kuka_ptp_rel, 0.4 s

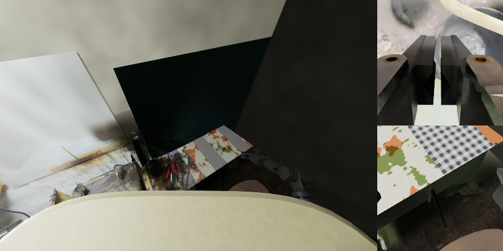R joints -100 77 102 -100 24 47 -12, 588 -417 118, 72 1 -70, -1 -100 -1, 78. L joints -88 -58 36 -21 -50 60 129, 176 719 -92, 29 -21 -93, -64 -77 -3, 4. Torso joints 394. Base. Camera 115 -1 899, 68 0 -73, 0 -100 0

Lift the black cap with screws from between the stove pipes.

L: PTP_REL {A1 4.50, A2 -9.90, A3 -7.15, A4 -22.85, A5 7.95, A6 3.63, A7 -6.17}
L: GRIP(0.0)
